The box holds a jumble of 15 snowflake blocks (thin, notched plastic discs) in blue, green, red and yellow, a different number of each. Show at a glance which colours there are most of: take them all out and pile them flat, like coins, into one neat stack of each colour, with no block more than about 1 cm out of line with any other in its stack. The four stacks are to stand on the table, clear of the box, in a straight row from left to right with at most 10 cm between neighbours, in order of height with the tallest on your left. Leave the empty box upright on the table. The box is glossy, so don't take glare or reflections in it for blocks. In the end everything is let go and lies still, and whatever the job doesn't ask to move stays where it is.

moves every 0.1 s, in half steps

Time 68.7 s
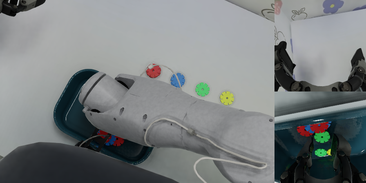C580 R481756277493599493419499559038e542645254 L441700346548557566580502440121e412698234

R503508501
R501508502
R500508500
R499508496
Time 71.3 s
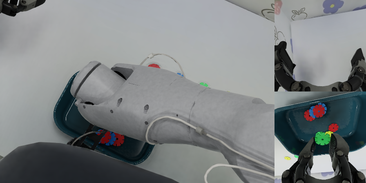C580 R481736277493600494419498559030e543626255 L441700346548557566580502440121e412698234

hold
hold
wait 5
R515488507
R530476512500502500500
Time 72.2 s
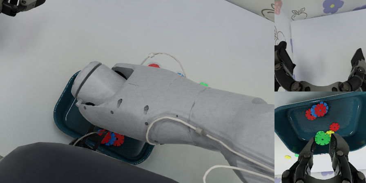C580 R481735277494600493419499558030e543625255 L441700346548557566580502440121e412698234

R573484530500512500500
R606498543500518500500e551470487
R630514551499530498500e552476485
R636518555501536497500
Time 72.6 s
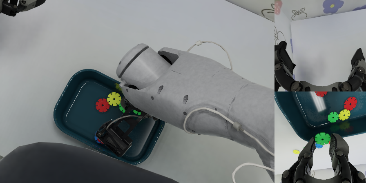C580 R502735285493600494428499570030e553620252 L441700346548557566580502440121e412698234

R636522554500540500500
R635524552500540500500
R622534546500534500500e534518489
R611542539498526501500e519526495
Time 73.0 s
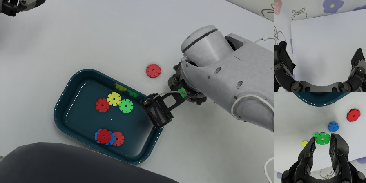C580 R527740295490599496447499585030e563623249 L441700346548557566580502440121e412698234

R585558528499514498500
R561570520499510498500
R529570504
R513562501
